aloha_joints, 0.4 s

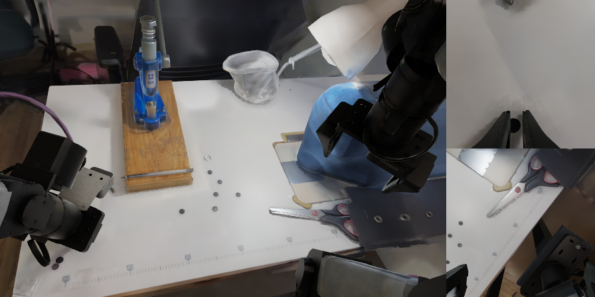R joints -25 61 69 -91 4 29, 136 -306 228, 8 -11 -99, -81 -58 1, 89. L joints -28 81 26 -13 2 5, 226 105 16, 31 -21 -93, -54 -84 0, 9. Camera -78 7 563, 62 -27 -74, -25 -96 14
[-0.482, 1.411, 0.457, -0.235, 0.042, 0.083, 0.10, -0.433, 1.067, 1.197, -1.586, 0.072, 0.511, 0.99]

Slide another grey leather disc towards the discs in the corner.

[-0.485, 1.241, 0.323, -0.354, -0.003, 0.006, 0.10, -0.433, 1.067, 1.197, -1.586, 0.072, 0.511, 1.00]
